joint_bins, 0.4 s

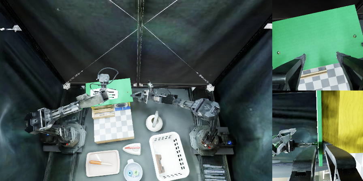R joints -39 20 24 140 52 -62, 251 44 210, 13 99 0, 0 0 -100, 7. L joints 21 -10 3 32 84 -69, 224 190 313, 57 -1 -82, -2 -100 0, 59. Camera -218 11 1244, 44 0 -90, 2 -100 0

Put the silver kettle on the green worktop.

128 128 128 128 128 127 154 128 128 128 128 128 128 254
